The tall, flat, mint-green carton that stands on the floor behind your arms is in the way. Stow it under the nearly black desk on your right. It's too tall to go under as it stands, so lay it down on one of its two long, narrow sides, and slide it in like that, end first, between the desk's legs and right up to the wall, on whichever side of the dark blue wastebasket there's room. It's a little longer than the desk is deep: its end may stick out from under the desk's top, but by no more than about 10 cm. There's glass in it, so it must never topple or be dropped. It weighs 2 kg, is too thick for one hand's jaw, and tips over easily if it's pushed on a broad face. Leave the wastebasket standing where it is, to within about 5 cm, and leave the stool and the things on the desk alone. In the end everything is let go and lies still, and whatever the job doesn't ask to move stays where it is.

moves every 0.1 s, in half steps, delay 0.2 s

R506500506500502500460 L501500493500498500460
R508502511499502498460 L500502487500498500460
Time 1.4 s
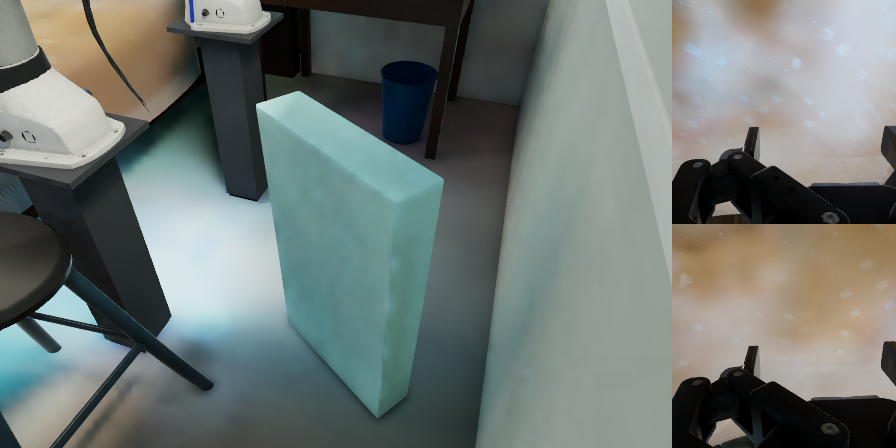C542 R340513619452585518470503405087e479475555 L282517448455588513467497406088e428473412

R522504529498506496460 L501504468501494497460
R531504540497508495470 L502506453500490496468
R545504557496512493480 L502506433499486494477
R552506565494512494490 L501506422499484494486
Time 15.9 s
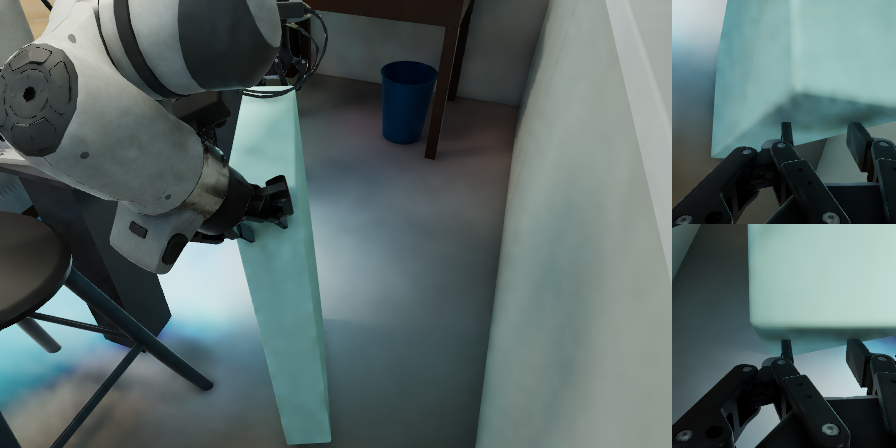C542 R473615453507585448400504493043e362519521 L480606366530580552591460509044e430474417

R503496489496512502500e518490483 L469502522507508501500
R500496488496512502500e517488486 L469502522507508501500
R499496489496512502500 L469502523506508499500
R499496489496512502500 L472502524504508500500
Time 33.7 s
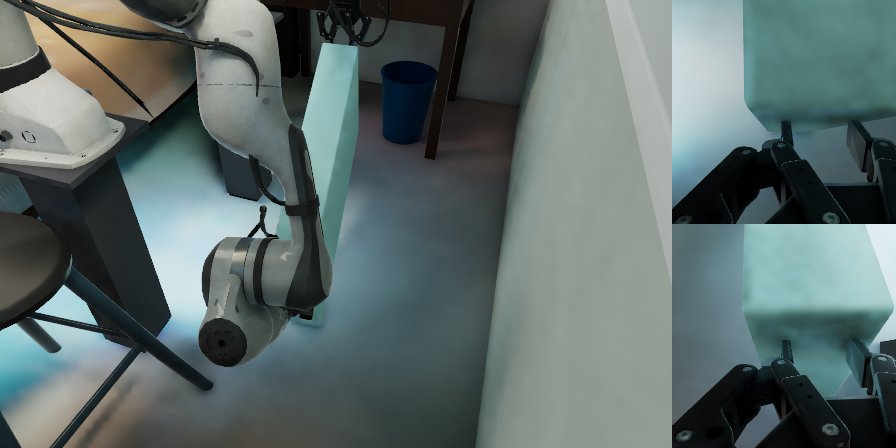C542 R505626549490590457402500522043e439512499 L480692408518564575597500477044e449546417

R494520497 L500494521e506494528
R494520497496500502500 L501494522498500501500e506494531
R494520497 L501494522498498501500
R493520495 L500494521
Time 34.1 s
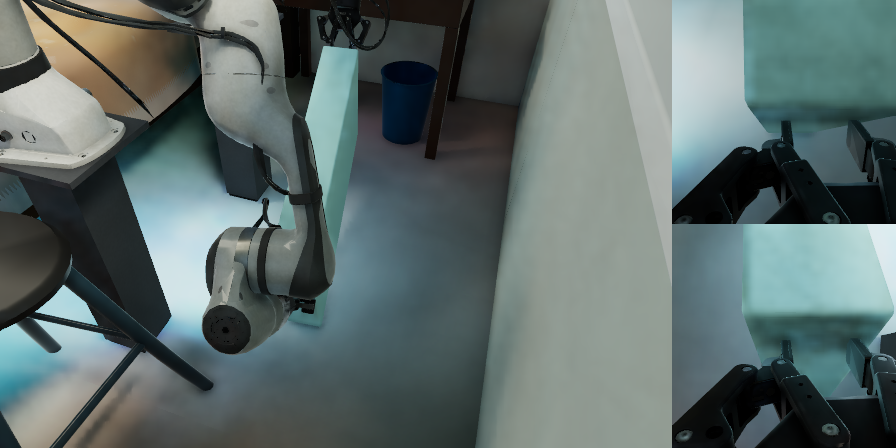C542 R506630554491590457402500521043e444515500 L480691410517566573597500478044e450544421

R493520495 L500494521500500500500
R494520497496500500500 L500496521500500500500
R493520495 L502496520498500501500
R491520496 L502496520498500501500
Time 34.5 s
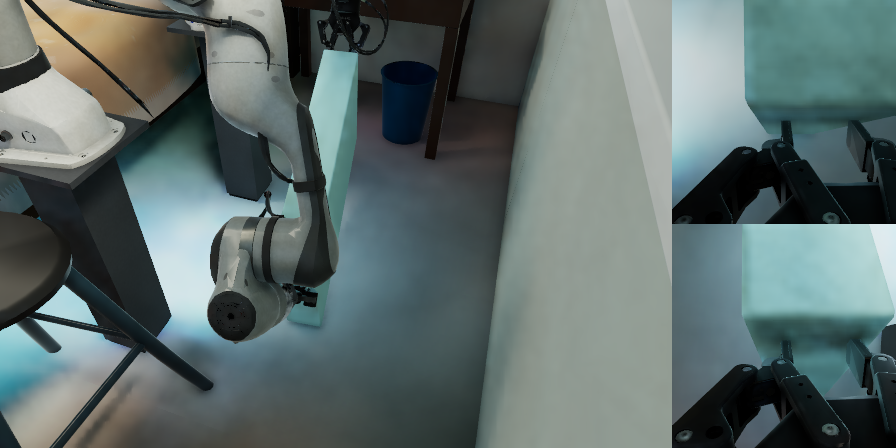C542 R506635558491590458402500521043e448518501 L481690412516568571598500478044e451543425

R492520493 L502496520498500501500
R493520495495500503500 L500496521498500501500e502496529
R492520493 L500496521498500501500e501498531
R492520493e515500508 L500498521498500501500
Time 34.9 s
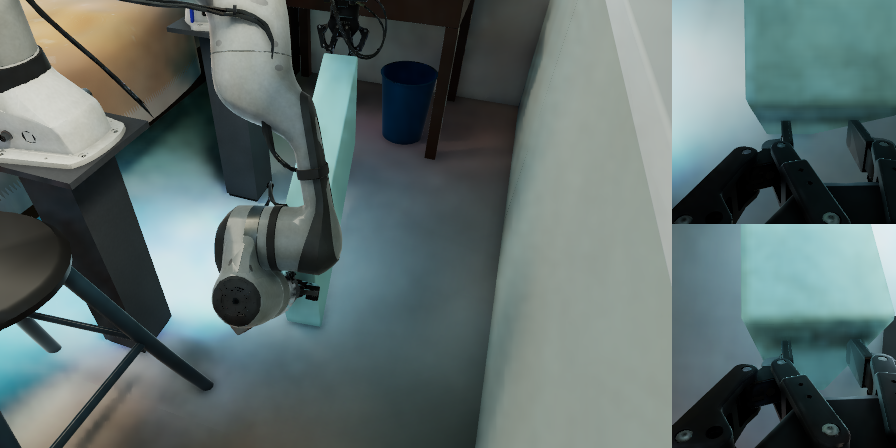C542 R505639562492591459402501521043e451522501 L482690414515571569598500479044e452541429

R492520493495500503500e518496508 L500498521499500503500
R493520492 L502498520499500503500
R493520492496500502500 L502498520
R493522492 L503498521498500501500
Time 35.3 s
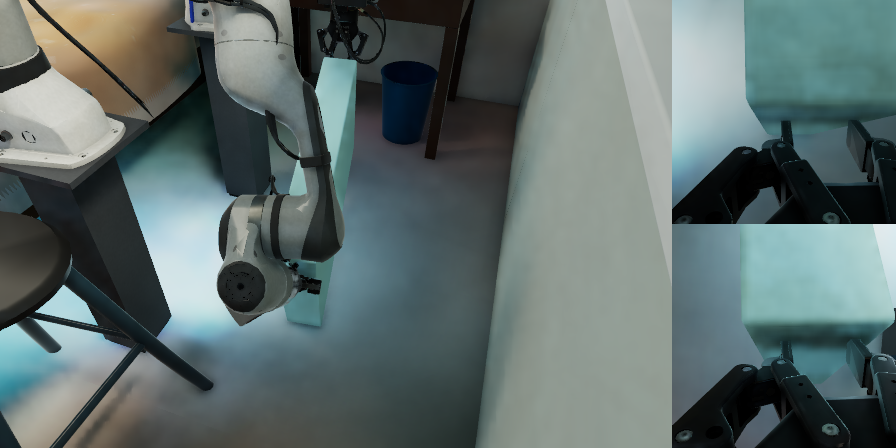C542 R505643566492591460402500520043e455524503 L482689416514573567598500480044e452540433

R492522493e515500508 L501498522498500501500
R493520490494498501500e523494513 L502498520497500499500
R495520491494498501500 L501498522498500501500
R494520489494500501500 L501498522e497500529
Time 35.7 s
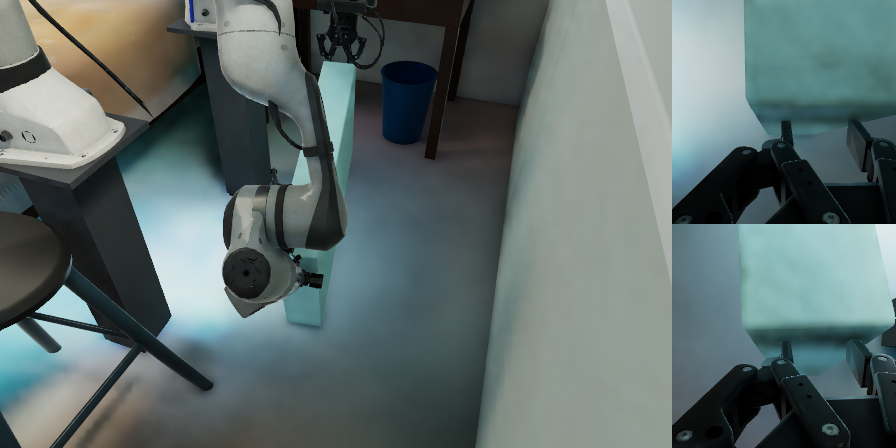C542 R505648570492592462402500520043e458527505 L483688418513575564598500480044e452538437

R493522490 L503498521498500501500e498500530
R491522491e520496512 L503498521
R493520490494500501500e524490514 L503498521498500501500
R493520488494498501500 L503498521498500501500
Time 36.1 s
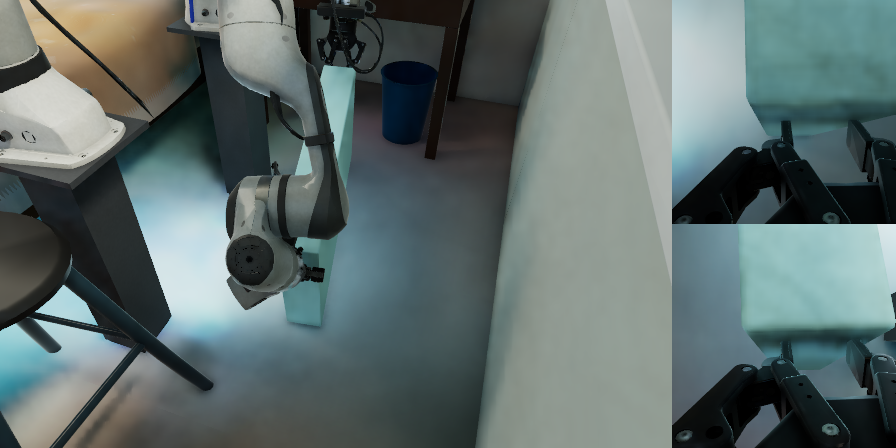C542 R505652574492592462402500519043e463529507 L483688421512577562598500481044e452537442

R493520488 L503498521
R492522489 L501498522498500501500
R493522488e518494513 L501498522498500501500
R495520487494500501500e523486517 L501500522e495500528
